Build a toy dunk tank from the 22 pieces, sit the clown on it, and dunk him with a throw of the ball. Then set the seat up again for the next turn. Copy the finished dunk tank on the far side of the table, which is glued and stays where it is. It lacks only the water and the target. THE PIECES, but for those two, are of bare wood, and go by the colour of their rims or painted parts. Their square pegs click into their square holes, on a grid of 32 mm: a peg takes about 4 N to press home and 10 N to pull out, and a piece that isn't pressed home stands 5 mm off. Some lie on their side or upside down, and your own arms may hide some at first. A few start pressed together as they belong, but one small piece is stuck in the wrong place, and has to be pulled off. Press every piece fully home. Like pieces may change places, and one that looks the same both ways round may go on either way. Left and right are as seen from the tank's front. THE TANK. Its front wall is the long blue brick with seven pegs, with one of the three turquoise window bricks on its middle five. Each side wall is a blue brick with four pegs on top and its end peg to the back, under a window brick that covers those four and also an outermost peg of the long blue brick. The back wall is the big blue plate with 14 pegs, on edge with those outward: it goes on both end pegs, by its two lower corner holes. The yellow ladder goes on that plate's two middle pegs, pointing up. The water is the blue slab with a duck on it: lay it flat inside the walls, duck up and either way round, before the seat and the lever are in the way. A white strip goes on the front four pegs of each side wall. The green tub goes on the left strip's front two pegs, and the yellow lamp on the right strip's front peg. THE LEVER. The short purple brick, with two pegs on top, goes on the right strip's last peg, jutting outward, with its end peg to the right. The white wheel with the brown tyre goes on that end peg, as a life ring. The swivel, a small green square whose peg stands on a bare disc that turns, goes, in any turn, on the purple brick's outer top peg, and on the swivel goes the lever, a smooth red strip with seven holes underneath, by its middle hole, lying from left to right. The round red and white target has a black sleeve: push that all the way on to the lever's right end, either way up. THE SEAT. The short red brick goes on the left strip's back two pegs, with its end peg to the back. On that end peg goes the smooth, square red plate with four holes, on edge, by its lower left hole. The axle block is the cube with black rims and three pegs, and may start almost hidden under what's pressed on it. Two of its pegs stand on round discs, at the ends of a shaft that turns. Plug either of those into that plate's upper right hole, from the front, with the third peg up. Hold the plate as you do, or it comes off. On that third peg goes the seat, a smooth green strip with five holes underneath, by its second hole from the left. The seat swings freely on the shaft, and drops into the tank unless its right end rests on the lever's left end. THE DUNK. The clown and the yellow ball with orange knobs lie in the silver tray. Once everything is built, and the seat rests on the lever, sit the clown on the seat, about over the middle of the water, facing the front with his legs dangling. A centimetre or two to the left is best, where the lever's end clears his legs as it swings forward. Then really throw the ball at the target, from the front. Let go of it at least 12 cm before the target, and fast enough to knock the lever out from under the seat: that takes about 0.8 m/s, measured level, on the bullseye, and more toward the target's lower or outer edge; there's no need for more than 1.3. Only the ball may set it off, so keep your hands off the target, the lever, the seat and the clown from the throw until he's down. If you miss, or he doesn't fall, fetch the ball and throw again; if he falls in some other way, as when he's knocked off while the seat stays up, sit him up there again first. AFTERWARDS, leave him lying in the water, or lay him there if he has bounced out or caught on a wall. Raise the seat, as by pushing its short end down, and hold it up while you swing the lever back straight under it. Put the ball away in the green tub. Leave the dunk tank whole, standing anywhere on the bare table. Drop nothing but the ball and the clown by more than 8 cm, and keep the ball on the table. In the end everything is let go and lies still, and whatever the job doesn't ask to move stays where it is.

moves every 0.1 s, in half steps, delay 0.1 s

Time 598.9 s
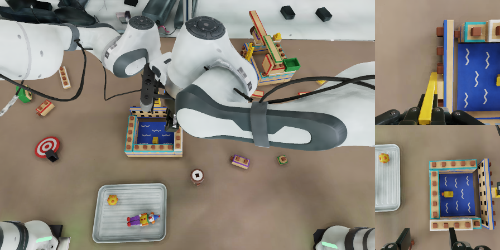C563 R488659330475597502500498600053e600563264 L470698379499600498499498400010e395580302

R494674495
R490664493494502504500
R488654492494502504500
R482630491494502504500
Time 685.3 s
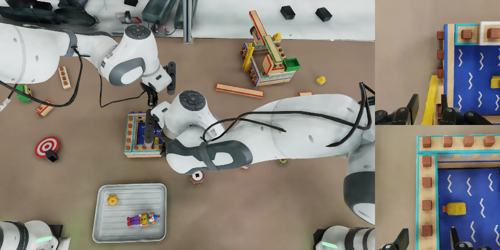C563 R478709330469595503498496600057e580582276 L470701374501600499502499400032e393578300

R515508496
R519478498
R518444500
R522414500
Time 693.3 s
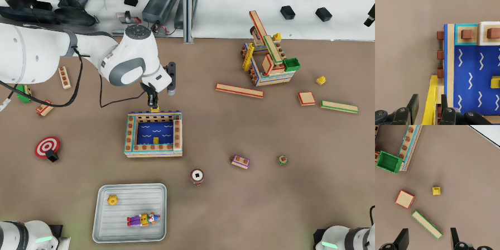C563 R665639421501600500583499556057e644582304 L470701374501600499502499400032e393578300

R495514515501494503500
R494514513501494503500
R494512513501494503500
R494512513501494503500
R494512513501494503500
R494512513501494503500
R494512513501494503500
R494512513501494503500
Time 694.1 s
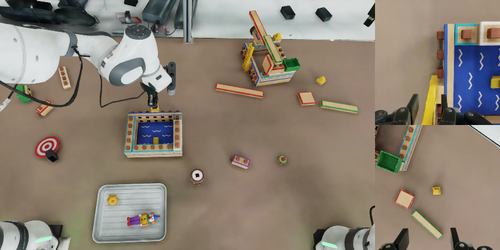C563 R664639421501600499583500556057e644583305 L470701374501600499502499400032e393578300

R497508510
R501504507
R503500504
hold
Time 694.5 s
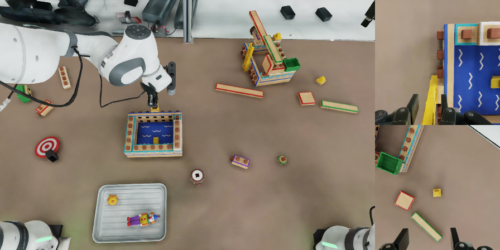C563 R664641422501600499582500557057e644584306 L470701374501600499502499400032e393578300

hold
hold
hold
hold
hold
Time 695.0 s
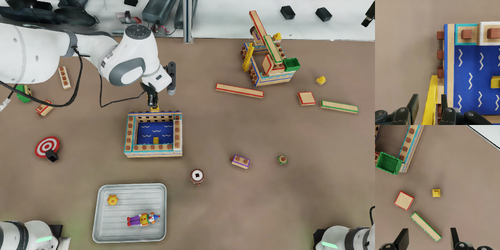C563 R664641422501600500581500558057e644584306 L470701374501600499502499400032e393578300

hold
hold
R497522501 L500474500
R498544499 L498448499
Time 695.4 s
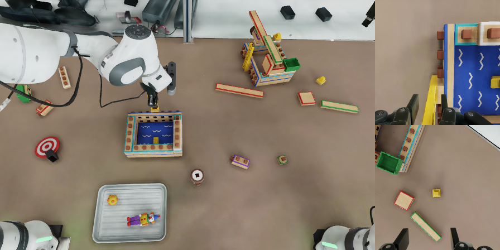C563 R664641422500600500581500558057e644584306 L470700374501600499502499400032e393577300

R498582499 L466430501500492500500
R498610499 L437420501498486499500
R498624495 L393446497497468496500
R497624492 L355474492495456496500
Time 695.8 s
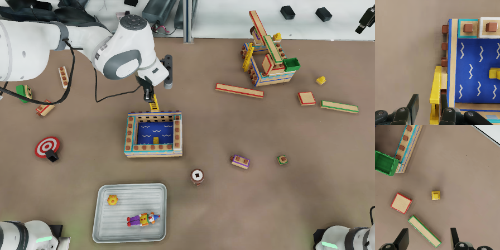C563 R664649423500600500581500558057e644584306 L467693375499600501504501400032e392574297

R498606490 L333500488495442496526
R498590490 L329512491498434495526
R500566491 L335514492501428494526
R502550492 L342514491501424494514
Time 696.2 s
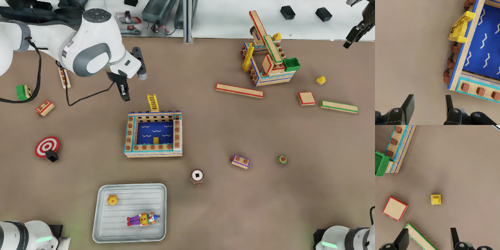C563 R664668423500600499581501559057e644585307 L439690377498600499534500406050e383566289

R502530492 L350510494501420494500
R501516494 L355508501501418494500
R503506495 L365508522503416493500
R503502495 L374508539503416493500
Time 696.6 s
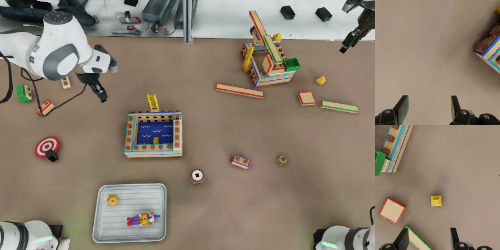C563 R664673423499600499581501559057e644586307 L413692377497600499569501428058e377562284

R503502495 L387510563503416493500
R503502495 L396512583503416495500
R503502495 L401516608501416494500
R503502495 L407522628502416492500
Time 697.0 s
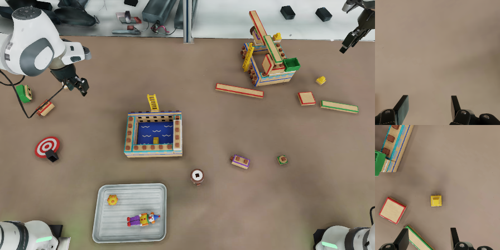C563 R664673423500600499581501559057e644586307 L391692383497600500594503465058e372563284

R501502494 L405532641500420491500
R502500492 L403540646497422492500
R502496492 L402542648497428492500
R502492492 L401542650497432492500
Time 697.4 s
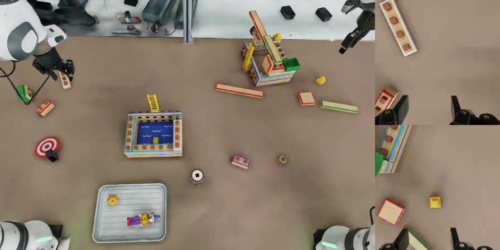C563 R664674423500600500581500559057e644585307 L373692399497600502600503506058e369568293

R502492492 L408542644497444492500
R502492492 L414542638497452492500
R502492492 L440558611497466492500
R502492492 L462572588497478492500
